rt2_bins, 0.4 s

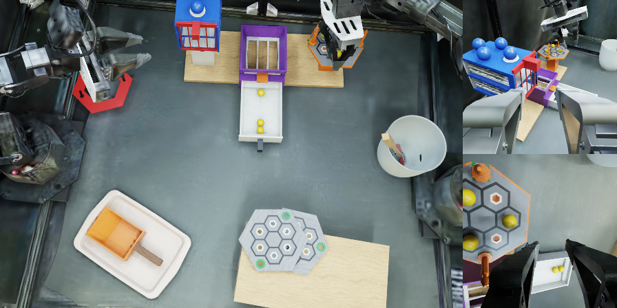R 235 -153 151, -34 -20 -92, -91 -19 37, 27. L 151 214 270, 49 -83 -27, -86 -51 0, 29. Camera -225 24 916, 29 2 -96, 10 -99 1

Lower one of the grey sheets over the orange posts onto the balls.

0 92 144 125 123 164 123 149 128 128 128 128 128 128 138
